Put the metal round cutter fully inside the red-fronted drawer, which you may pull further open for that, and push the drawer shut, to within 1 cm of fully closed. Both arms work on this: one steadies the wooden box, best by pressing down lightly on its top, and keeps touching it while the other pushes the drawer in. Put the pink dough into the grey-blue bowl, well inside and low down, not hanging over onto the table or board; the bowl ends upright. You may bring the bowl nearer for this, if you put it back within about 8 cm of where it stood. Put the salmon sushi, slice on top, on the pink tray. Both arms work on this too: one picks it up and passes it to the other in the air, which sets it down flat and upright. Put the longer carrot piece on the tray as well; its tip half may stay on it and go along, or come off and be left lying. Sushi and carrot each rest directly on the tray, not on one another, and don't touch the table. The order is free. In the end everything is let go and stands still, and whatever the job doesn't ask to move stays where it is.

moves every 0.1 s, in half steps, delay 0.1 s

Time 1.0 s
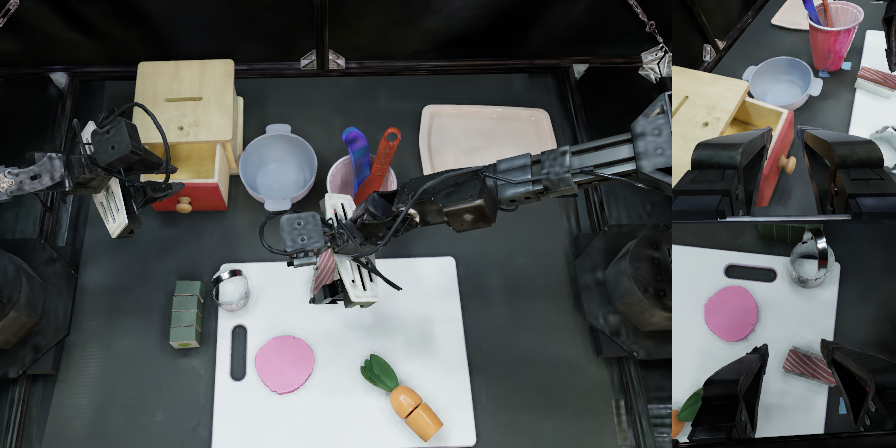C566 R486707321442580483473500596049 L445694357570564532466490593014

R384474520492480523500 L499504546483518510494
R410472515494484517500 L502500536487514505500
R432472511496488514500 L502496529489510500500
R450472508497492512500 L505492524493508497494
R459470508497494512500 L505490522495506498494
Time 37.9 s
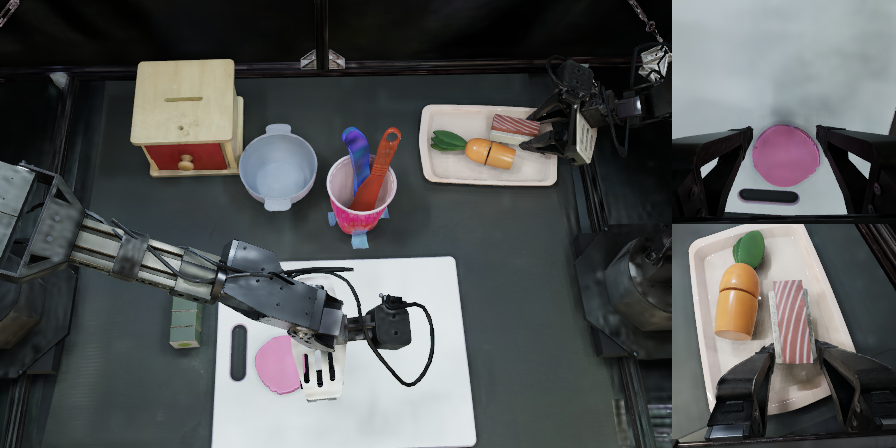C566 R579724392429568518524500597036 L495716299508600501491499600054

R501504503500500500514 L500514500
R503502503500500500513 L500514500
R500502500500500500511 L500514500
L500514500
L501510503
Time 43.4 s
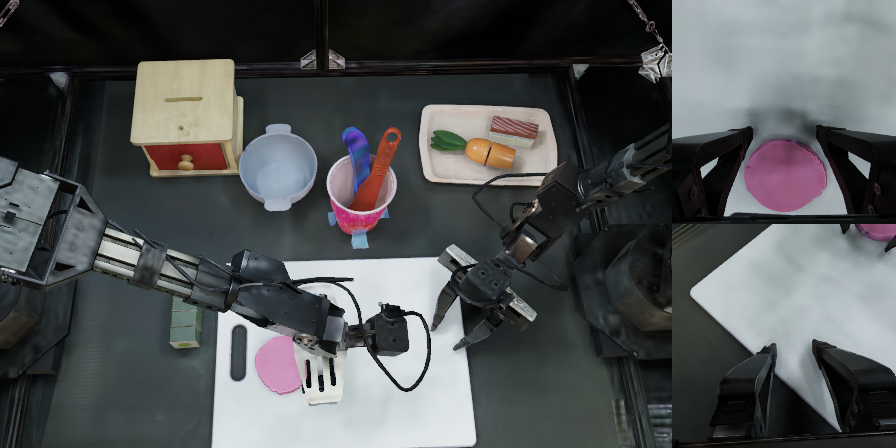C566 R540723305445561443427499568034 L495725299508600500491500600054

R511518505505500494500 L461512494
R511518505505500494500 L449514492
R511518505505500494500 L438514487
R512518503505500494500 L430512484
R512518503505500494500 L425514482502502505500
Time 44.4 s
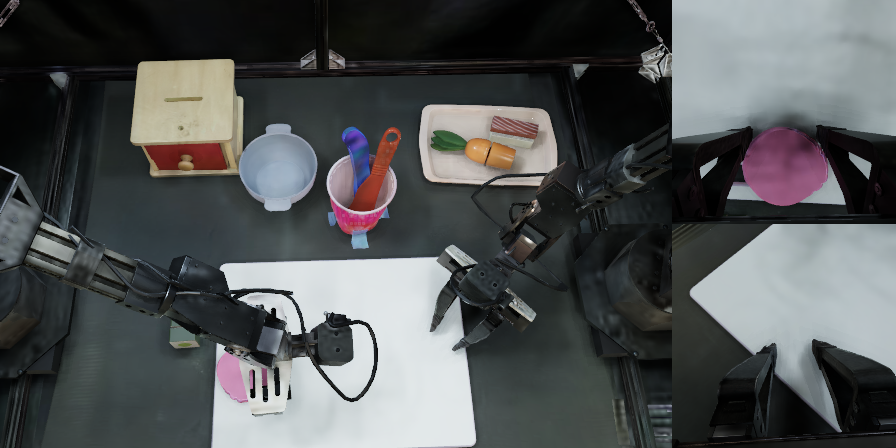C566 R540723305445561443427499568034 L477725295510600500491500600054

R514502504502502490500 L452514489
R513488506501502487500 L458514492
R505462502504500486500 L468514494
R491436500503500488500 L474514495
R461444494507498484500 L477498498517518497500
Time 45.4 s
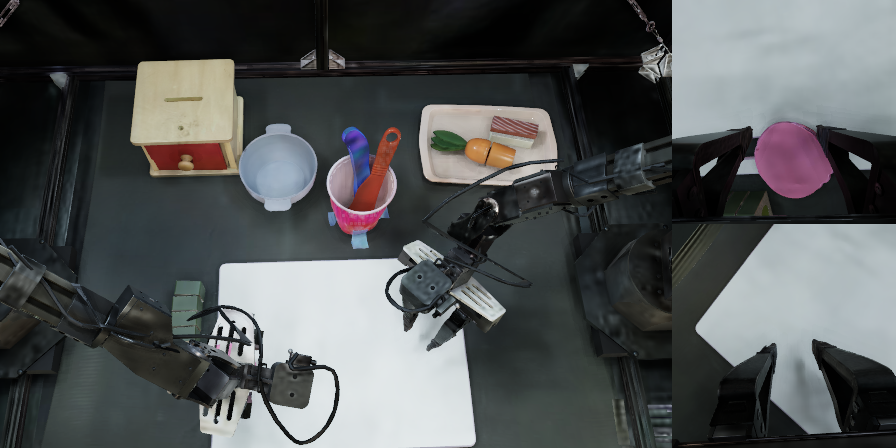C566 R526714302464579450432515572034 L472718294527594521520473594054

R413498489524518486500 L488456503538554473495
R410498490524522491500 L475464502537556475495
R407498491523526497500 L463480499538558480500
R407496491522530501500 L457492498538558484500
R406494491519532506500 L452502498536560488500
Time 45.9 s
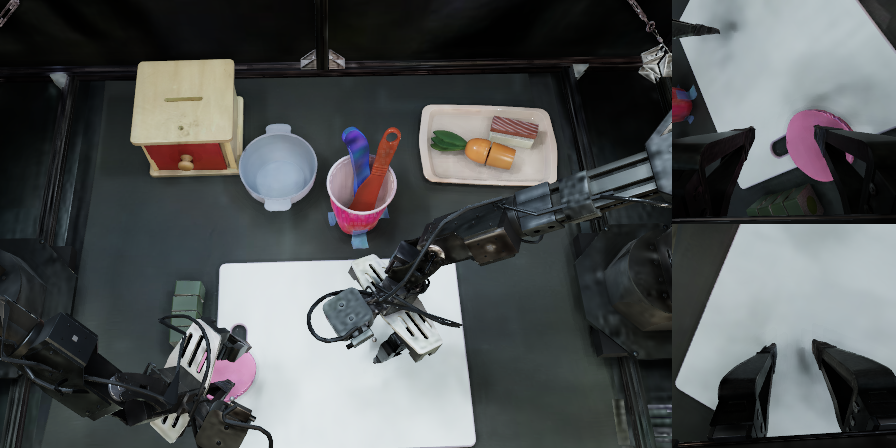C566 R509716299467589470450510586034 L467711294554579528548443567050

R405494488517534510500 L451504498534560487500
R404492490514536517500 L450506499532562488500
R405490488511536520500 L448508499532564488500
R401486486506536525500 L446512498529564489495
R403484487502536525500 L444514499528564491495
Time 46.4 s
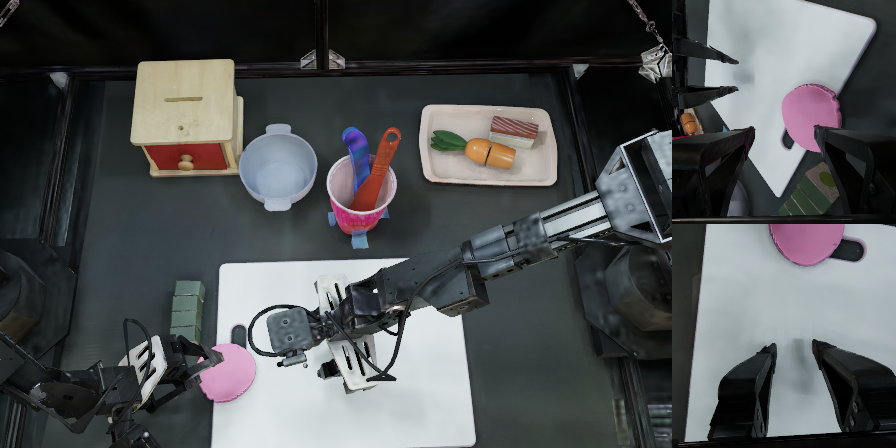C566 R491718296456589490479500598034 L458711292572567515563427524048

R412484487499530526500 L450530499522550495500
R424484488497524525500 L455546502516536498500
R445490491498512519500 L470554504511520500500
R461494494499504513500 L481552507508510501500
R475492497500500511500 L489542510507504503500
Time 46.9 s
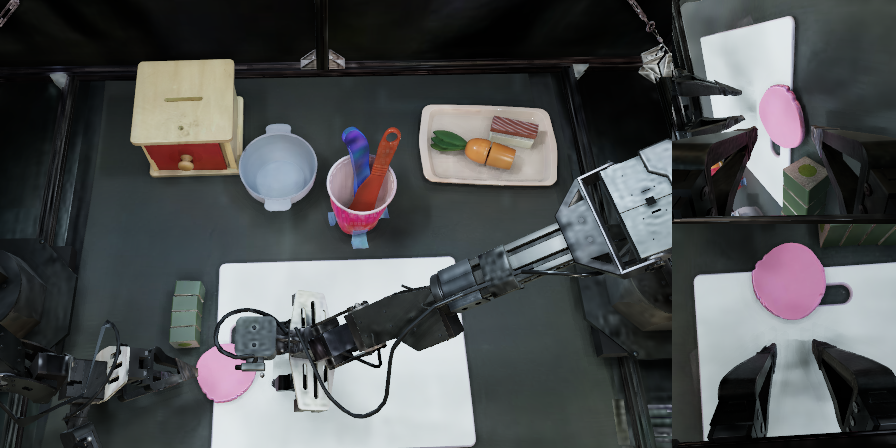C566 R479721294446584498496499600034 L451718290577564501564423502045

R482490496498500510500 L489532510505502502500
R485484495499500508500 L490522513
R486482496498500505500 L491514511
R488480497498500505500 L490512513
R486478496497500507500 L487512514503498503500
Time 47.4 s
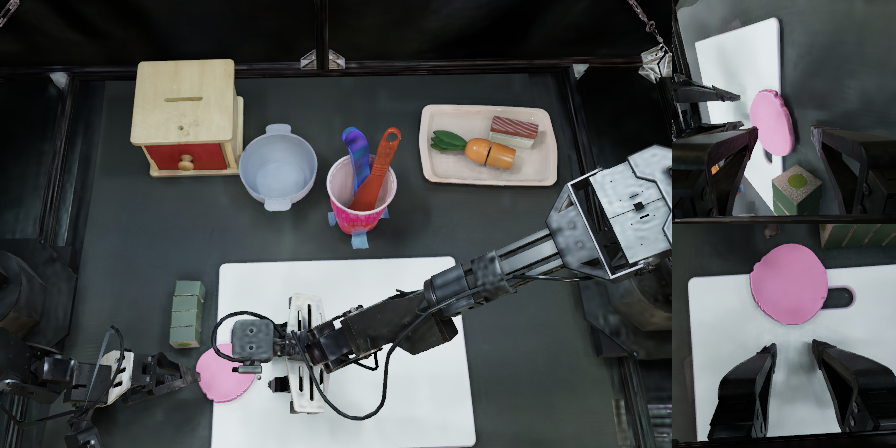C566 R479723294446584499496499600034 L451720290577563501563423500044

R486476498499500508500 L487512514503498503500
R487476499499500508500 L487512514503498503500
R488478497497500507500 L490510513503498503500
R492482499 L490510513502498505500
R494482499 L490512513502498505500
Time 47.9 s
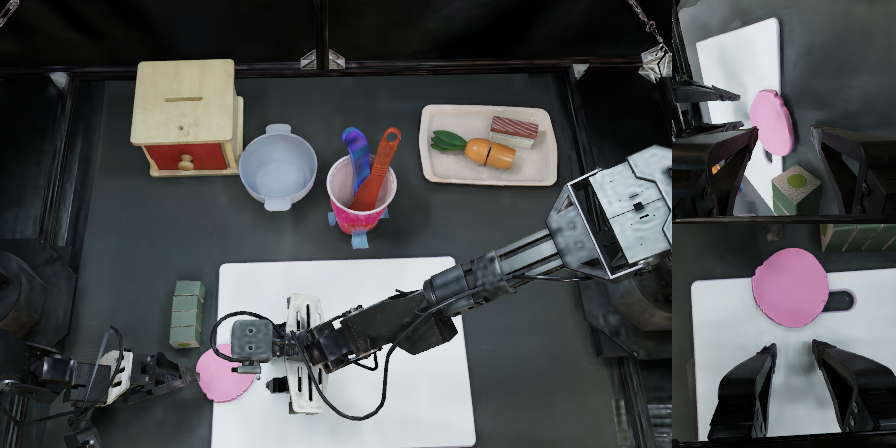C566 R478722293444583498496500600034 L451720290578563501563422500044

R493482501 L491510511
R497490501 L491510509
R497494501 L491508509
L491508509
L491510509
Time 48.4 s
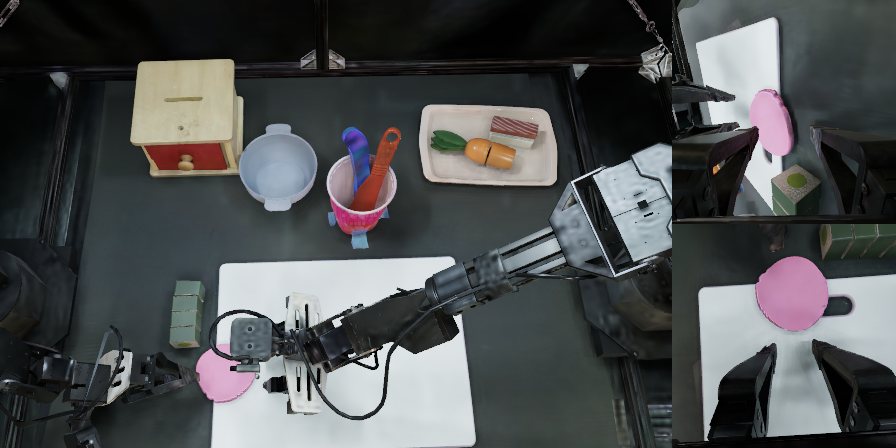C566 R477720293443582497496500600034 L451720290578563500563422500043

L491510509
L491510509
L491508509
L491508509
L491510509
L491510509
R491514505 L494506513
R483528510 L498500514
R486538511 L503496519
R496544509 L505492518
R501536507 L513494515
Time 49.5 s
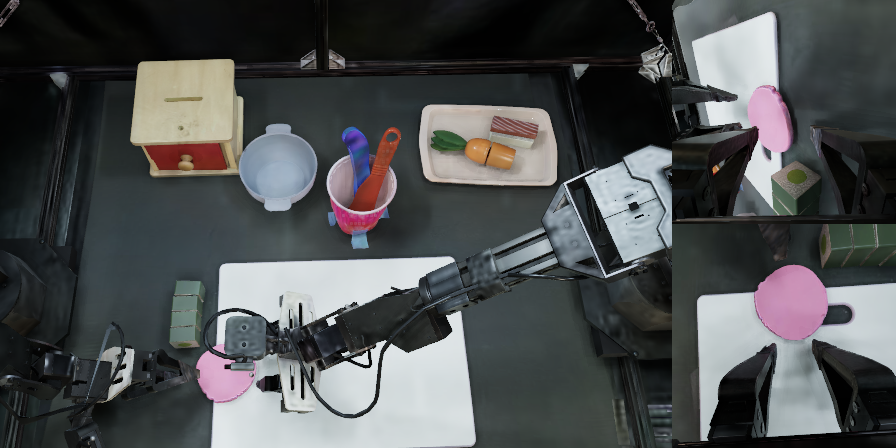C566 R475722294442581497495500600034 L451720292576565501565424499044

R503528503 L521498507
R503524503 L524498504
R503522503 L526498501
R503520503 L526498501
R505522504 L527498499
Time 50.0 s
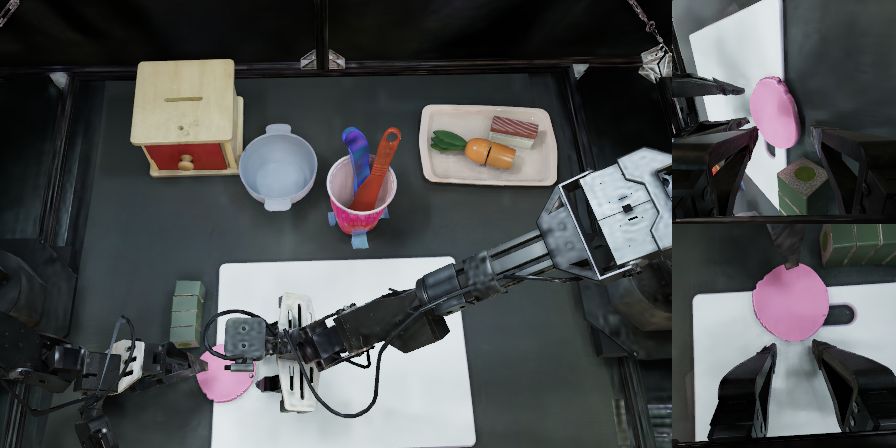C566 R474723294442581497495500600034 L454720293576565502565424499044

R503516503 L525496498
R501510503 L526492496
R501508503 L524484495
R504508502 L523476497
R504508502 L528466497
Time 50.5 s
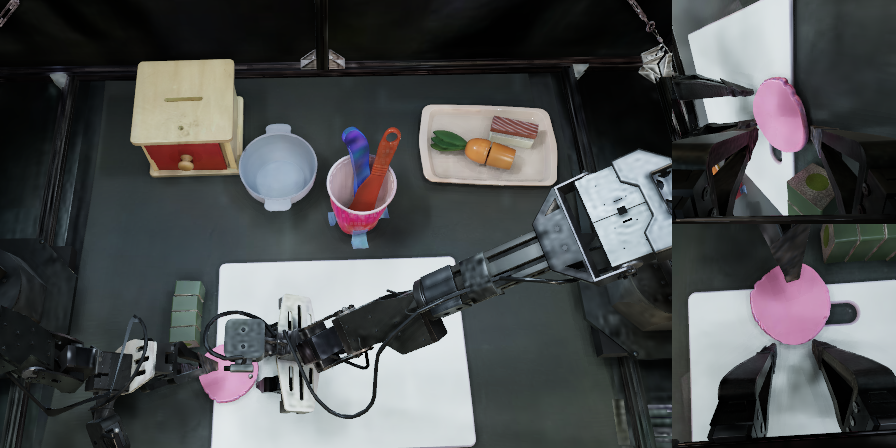C566 R474724294442581497495501600034 L457720294574567502567426498044

R504508502 L535460496
R504508502 L546456496497498492500
R504508502 L555454499497496492500
R504506502 L553456500496494489500
R504508502 L533470500495496491500
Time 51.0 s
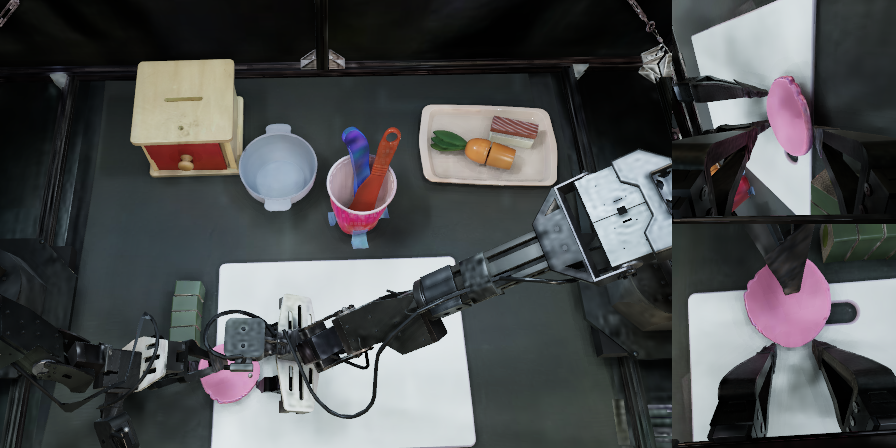C566 R474724294442581497496501600034 L462716294574567503568426498045

R504508502 L520480494497498492460
R504508502 L518482495497500492460
R504506502 L518482495497500492469
R504506502 L516482494498500495488
R504506502 L515484496498500495494
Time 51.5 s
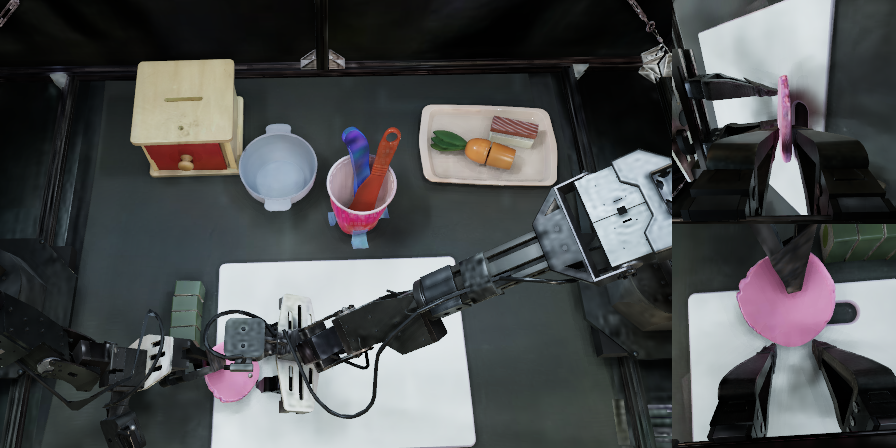C566 R474724294442581497496501600034 L463715294574567502567426499007

R504506502 L512486497498498495494
R504506502 L511488496500500496494
R504506502 L511490496
R504506502 L510490498
R514492504 L499470497
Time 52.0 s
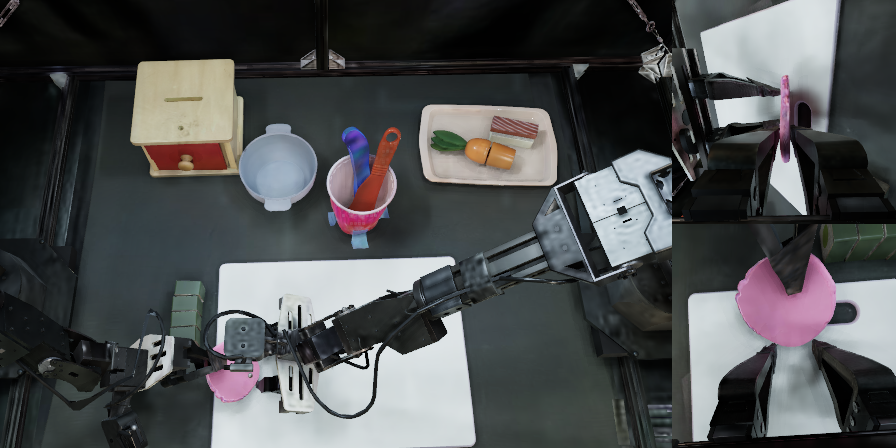C566 R474724294442581497496501600034 L463715294575567503567425499006

R523480504 L493450497
R531470503 L483438494
R532458501 L472446494
R521458496 L477470492
R508464493 L487490494495498502495
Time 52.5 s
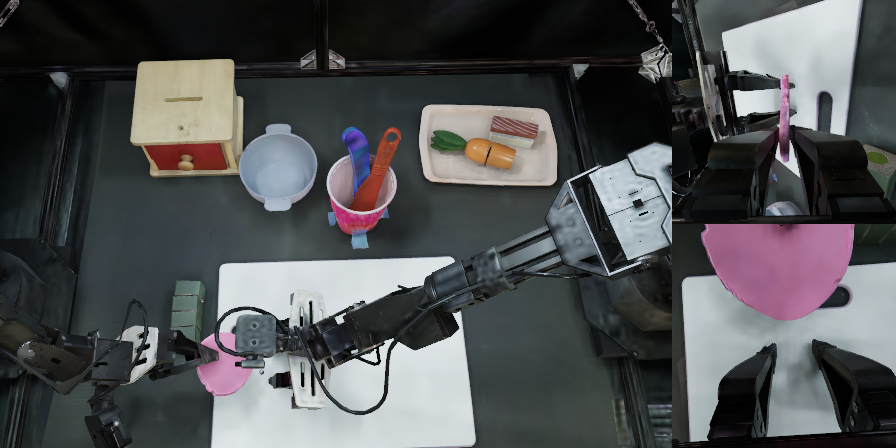C566 R479722295444583498496500600034 L461702294577564503564423498006

R503472493 L494504495
R501474494 L494506495
R499472493 L495506496
R499474493 L494506493
R499480493 L495506496
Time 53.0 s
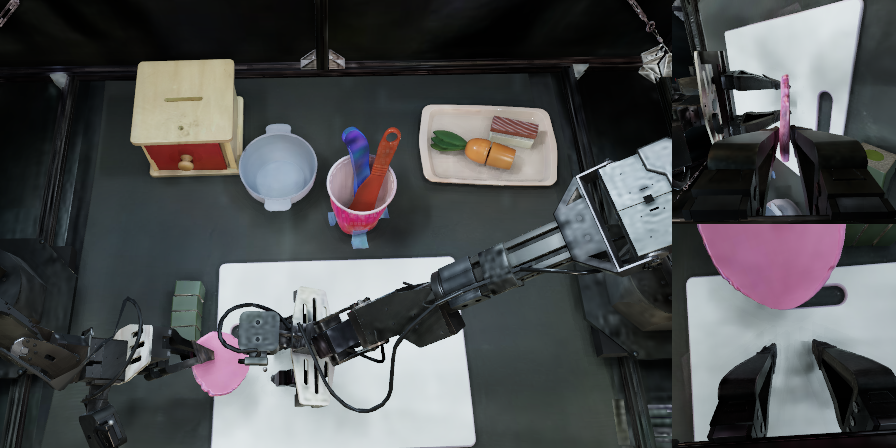C566 R480720295443582498496500600034 L461702294577564503564423500006

R501490494 L497506497
R501494494 L498504499
L498504499
hold
hold
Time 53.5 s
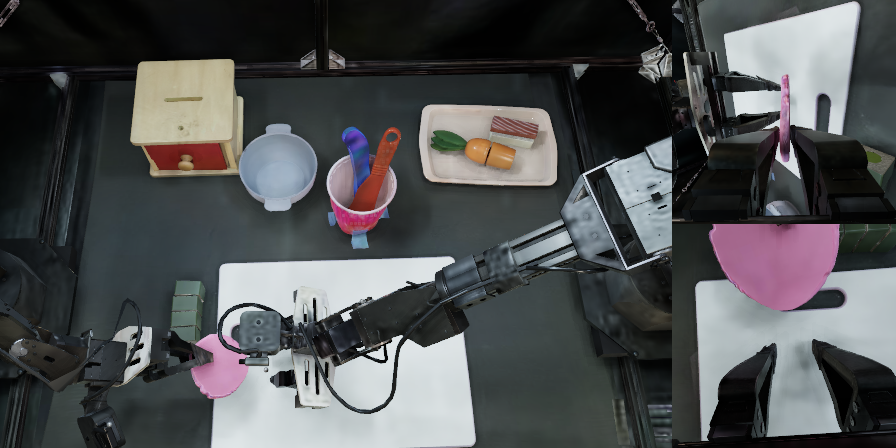C566 R480719295443582498496500600034 L461703293576565503565424500006

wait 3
R505496502 L505494524499494502495
R514494504 L509488548498488504495
R536484507 L520476583498478505495
R553476509 L527468606495472506495
R562468508500500500508 L531464617493468506495
R568472511500500500508 L530466619491466505495
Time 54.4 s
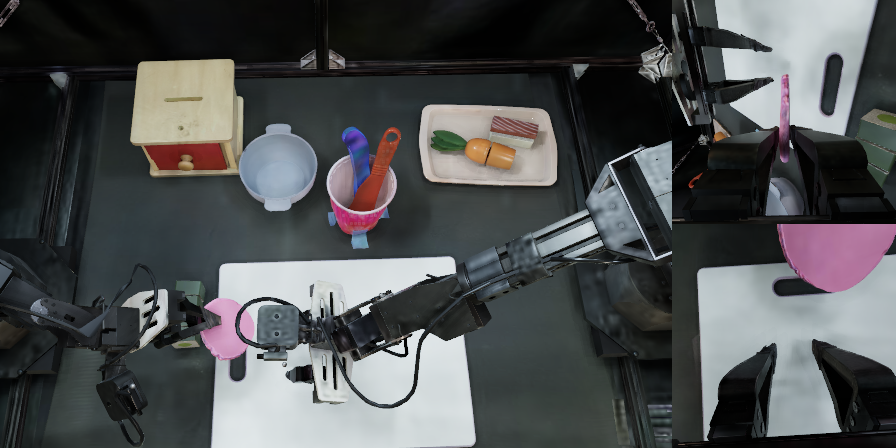C566 R488714296443582498496500600037 L464700311571569513569428508006

R569474511500500500510 L530470619491468505495
R569474511500500500506 L531472617491466505495
R568476511501500498509 L532480620491466505495
R568476511501502498506 L533486618491466505495
R565482512501502498508 L532492620491468505495
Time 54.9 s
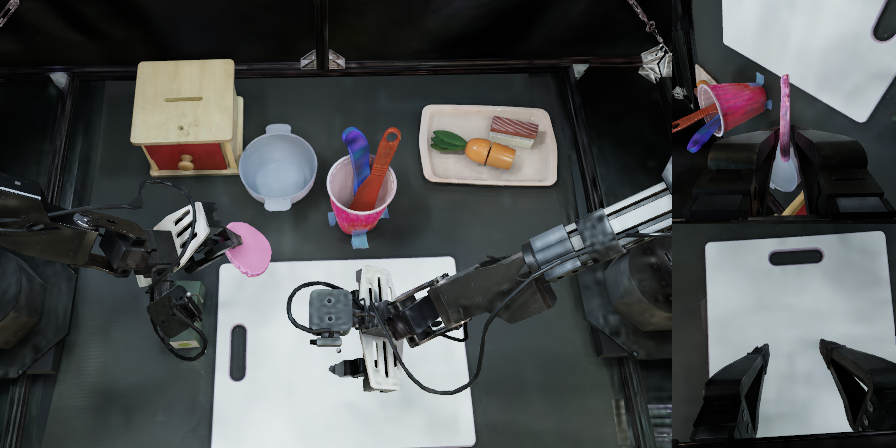C566 R502706298442581498496500600052 L469697337561575527570434527006

R562484513501500498505 L531494621492468503495
R552490510500500496505 L530496623494468504495
R542496508 L531496621496468505495
R535500505 L527496606497472503495
R529502504 L523496591498478504495
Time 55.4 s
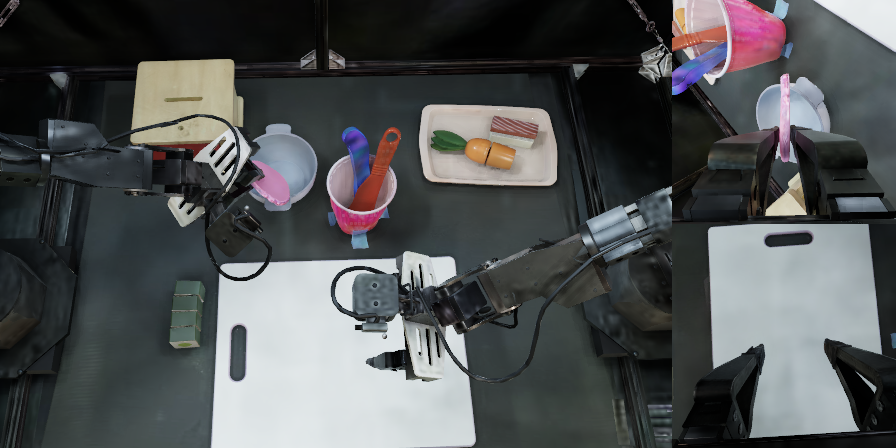C566 R513701300442581497496500600058 L475698362548580536565440546006

R521506503 L518496567499484502495
R516510503 L515494549500490500495
R514510502 L513490534501494498495
R514510502 L510490526
R510512502 L507488519
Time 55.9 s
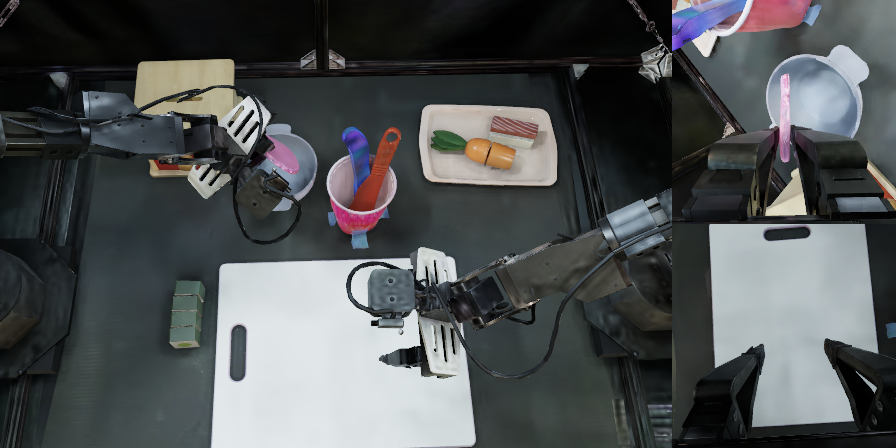C566 R516699301442581497496501600058 L477700371543582539563442552006

R505514502 L505488513
R504516502 L505486509
R504516502 L505486509
R504516502 L505486509
R504516502 L505486509
R504514502 L505488509
R502514501 L504488506
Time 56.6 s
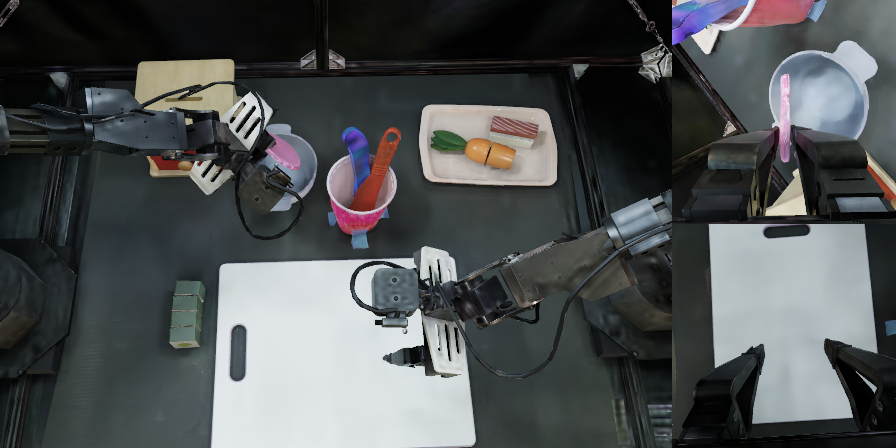C566 R517700301442582497496500600058 L477699372543581539563442552006

R500510500 L503492503
R500506500 L502494501
L502494501
L503496499
hold
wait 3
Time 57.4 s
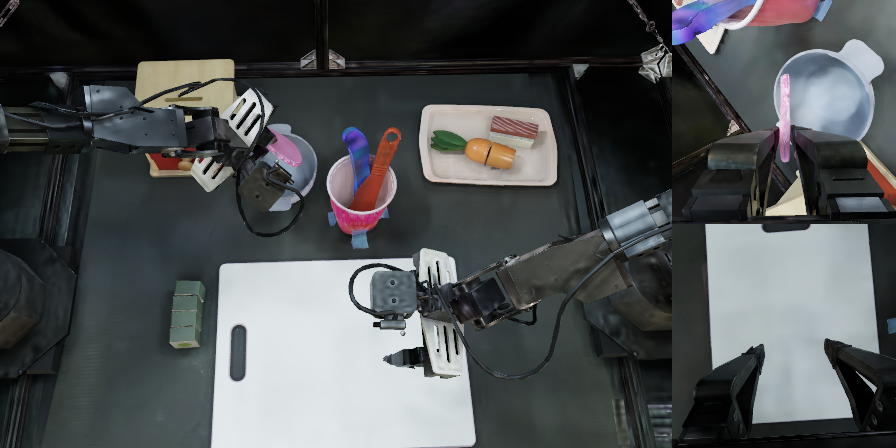C566 R517701301443582498496500600058 L478698373544581540562441552006

hold
L498524499
L498550499
L496570498
L491580496
L489568495499500506495
L489558495499500506495
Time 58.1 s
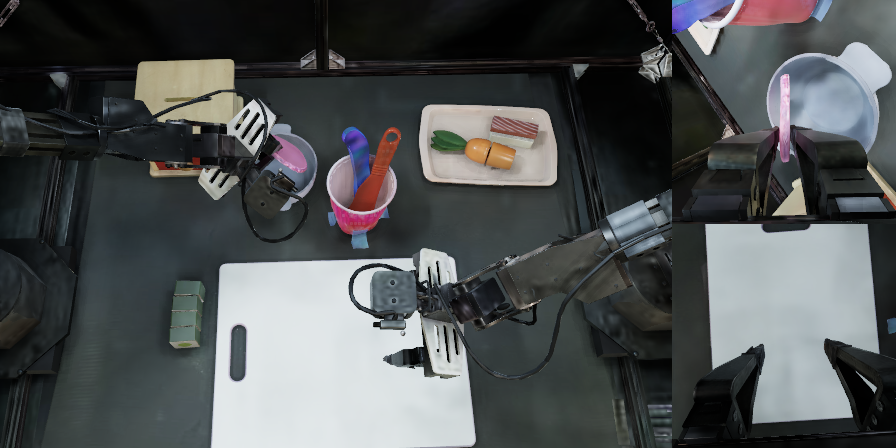C566 R517701301443582498496500600058 L479706374546579541560439552006

L490546493499502506495
L490540493498502505495
L488530492498502505495
L488526492498500505495
L488524492498500505522
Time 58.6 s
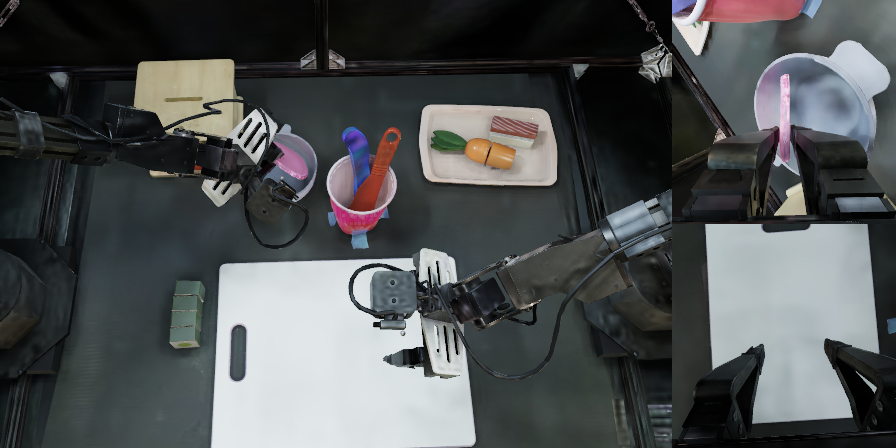C566 R517701301443582498496500600058 L479710374546579541560438551006

L488522492498500505522
L486524492497500507515
L486524492497500507500
L490518493
L495510498
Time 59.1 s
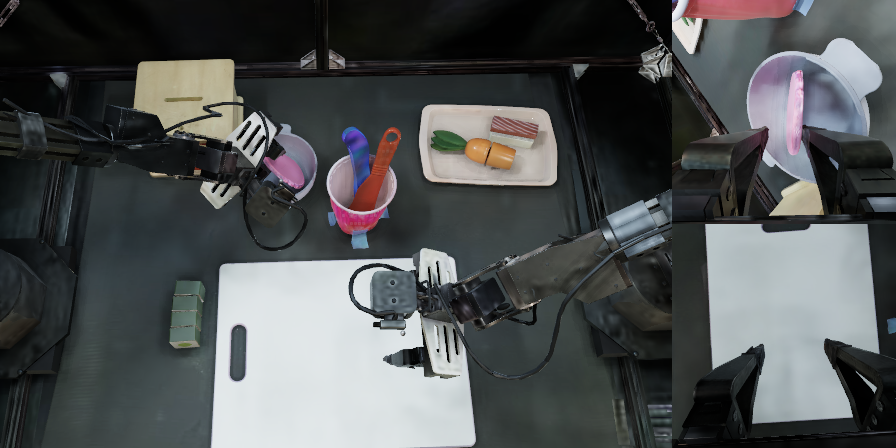C566 R517701301443582498496500600058 L478712373544580540561440552026

L496506498
hold
hold
L494490493
L488478488
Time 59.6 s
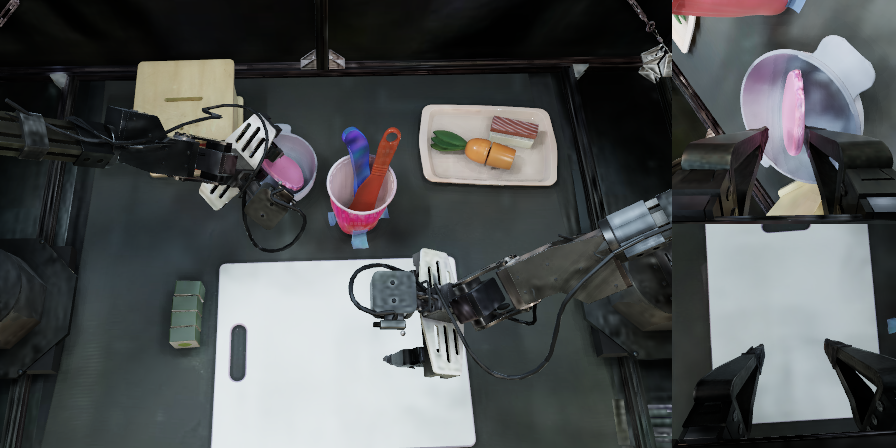C566 R517701301443582498496500600058 L477713373543581540562441552026

L485464485
L488456484
L487452485500500496506
L485448485500498496506
L485434485500498496521
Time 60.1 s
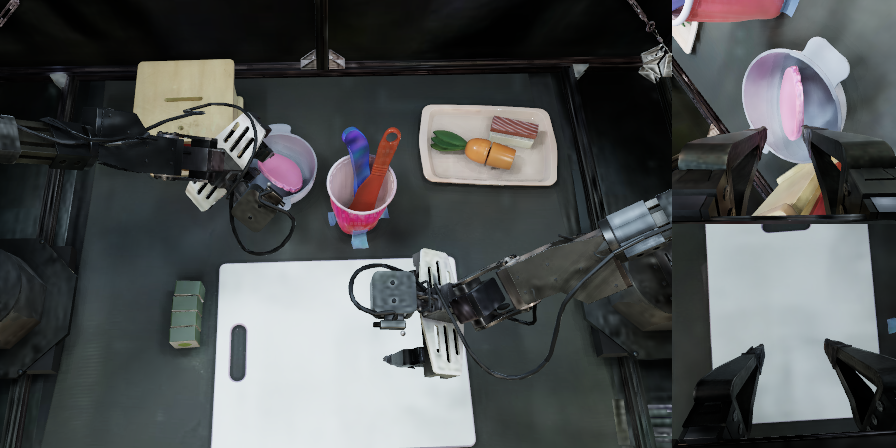C566 R517701301443582498496500600058 L473706370543581540562442552031

L486422483502500496518
L489430486499498497519
L496440489500498496511
L502450495501500494509
L507458499502500495505
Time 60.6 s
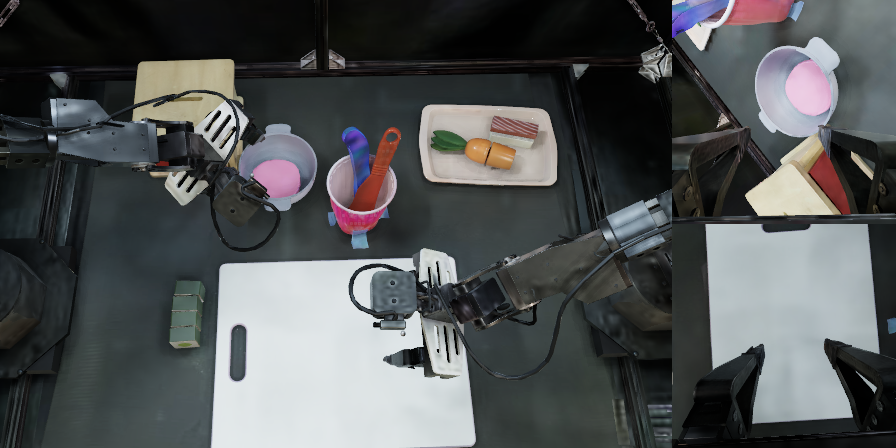C566 R517701301443582498496500600058 L469696367542582539563442552060

L508468501
L510476502
L512480503
L513480501
L512480503
L512480503
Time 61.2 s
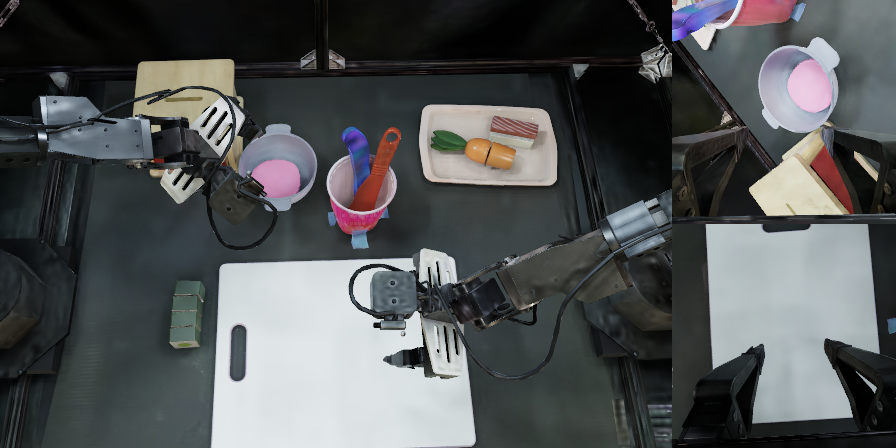C566 R517701301443582498496500600058 L469693366542581540563442552062

L509486504
L505492502
L504494502
hold
hold
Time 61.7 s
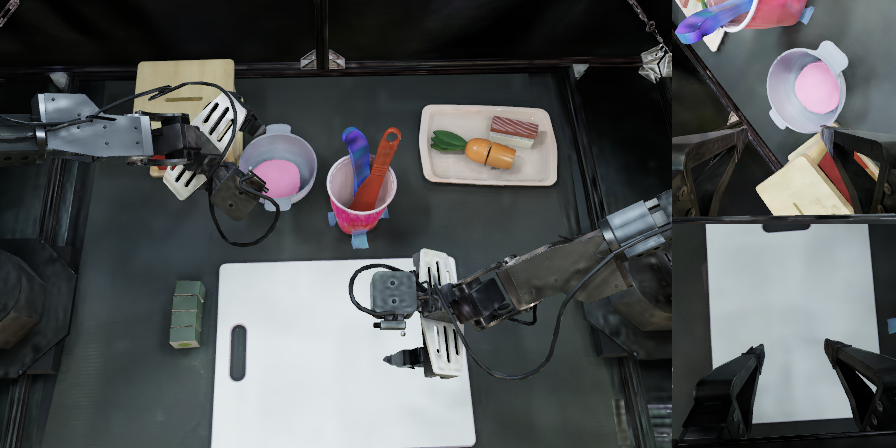C566 R517701301443582498496500600058 L470692367543580540562441552062

hold
hold
hold
hold
hold
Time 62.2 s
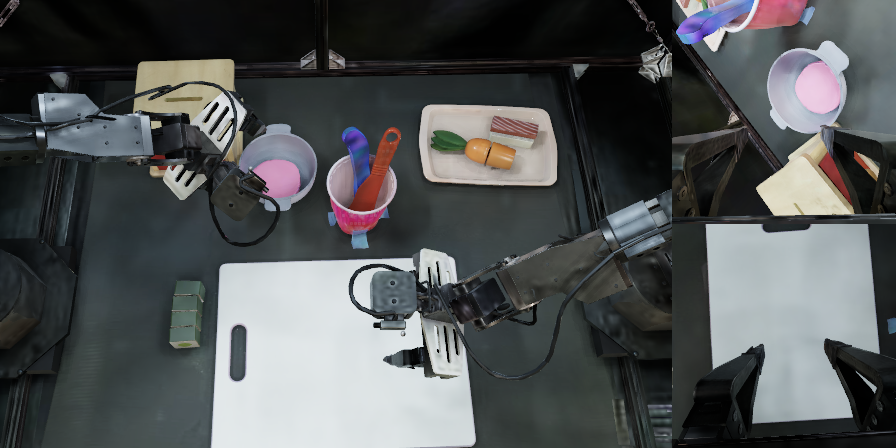C566 R517701301443582498496500600058 L470692367544580540562441552062

hold
hold
hold
hold
hold
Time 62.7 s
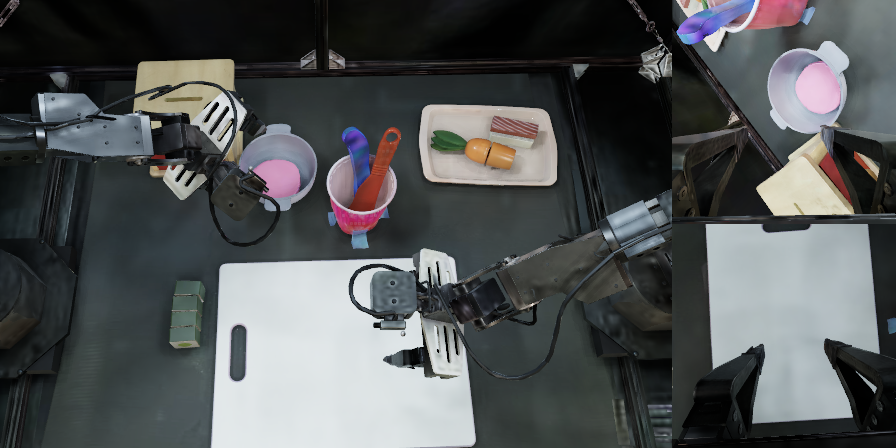C566 R517701301443582498496500600058 L470692367544580540561441552062

hold
hold
hold
hold
hold
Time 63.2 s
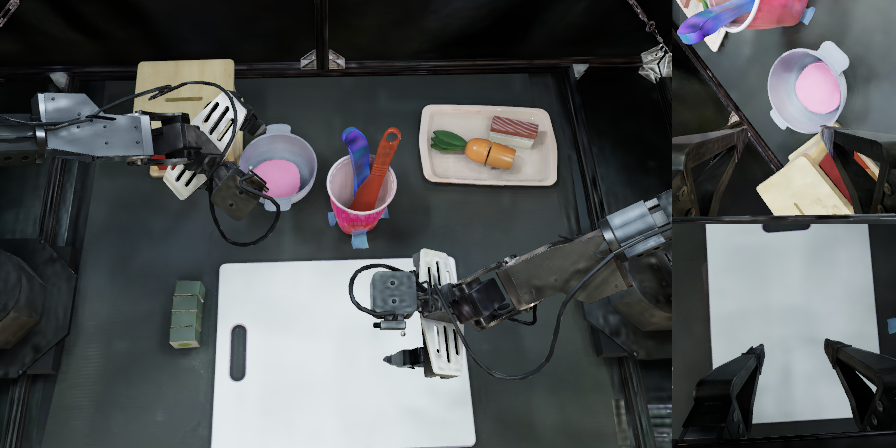C566 R517701301443582498496500600058 L470692367544580540561441552062

done
